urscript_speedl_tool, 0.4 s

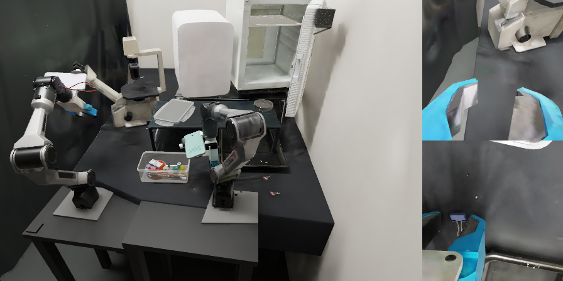R 20 764 829, 0 100 3, -18 -3 98, 37. L -531 583 1002, 0 69 72, 100 -3 3, 40. Camera 786, 1 58 81, 100 -1 0

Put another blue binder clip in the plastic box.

speedl(in_tool([0.002, 0.007, 0.014, -0.02, 0.00, 0.00]), a=5) # right
rq_move(249) # right
speedl(in_tool([0.000, 0.000, 0.000, 0.00, 0.00, 0.00]), a=5) # left
rq_move(178) # left
